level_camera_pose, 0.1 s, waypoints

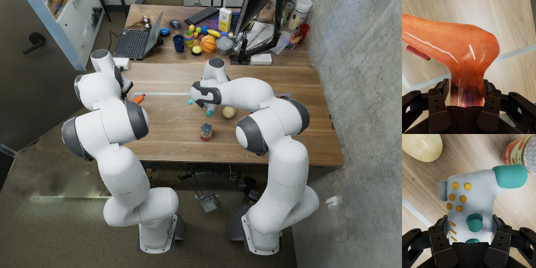R 28 1010 730, -13 99 9, -60 0 -80, 59. L -417 959 684, -4 100 -2, -39 -3 -92, 49. Camera 1156, 0 89 46, 100 -1 0
R507752433487599509440500420059 L396740421496600498461497408049

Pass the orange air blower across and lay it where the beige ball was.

R498753436488599509442500418019 L393736414501600500471500404009
